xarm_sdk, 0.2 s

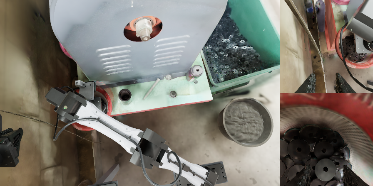R 351 162 65, 24 -8 -97, -7 -100 7, 39. L 258 329 306, 63 -10 -77, -15 -99 1, 26. Camera 185 -2 801, 25 -4 -97, -17 -99 0
right.set_servo_cartesian([351.0, 162.3, 65.4, 175.9, -14.2, -3.1])
right.set_gripper_position(355)
left.set_servo_cartesian([257.9, 329.4, 305.9, 179.1, -39.3, -7.8])
left.set_gripper_position(233)

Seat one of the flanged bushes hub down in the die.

right.set_servo_cartesian([351.9, 163.4, 70.2, 176.7, -14.6, -3.3])
right.set_gripper_position(353)
left.set_servo_cartesian([258.1, 329.2, 306.0, 179.0, -39.3, -7.8])
left.set_gripper_position(229)
